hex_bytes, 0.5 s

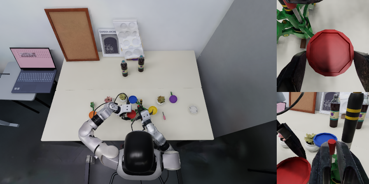R 9 880 322, -45 8 89, 89 -2 45, 10. L -49 924 289, 69 72 -4, -4 -1 -100, 61. Camera 1030, 0 90 44, 100 -1 0

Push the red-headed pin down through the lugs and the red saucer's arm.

7757F9811800800800FFF8028028077FC801801BF1
